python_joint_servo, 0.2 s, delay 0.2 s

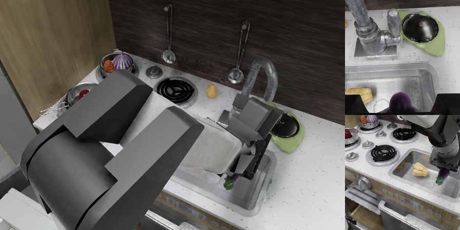R joints -17 96 46 2 -10 -11, 366 -90 93, 67 -2 -75, -4 -100 -1, 31. Camera -24 -131 672, 59 31 -75, 47 -88 0
arm.servo_j([-0.300, 1.679, 0.796, 0.027, -0.177, -0.186])
arm.gripper.move(0.031)

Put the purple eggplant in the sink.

arm.servo_j([-0.293, 1.903, 0.698, 0.361, -0.209, -0.220])
arm.gripper.move(0.000)
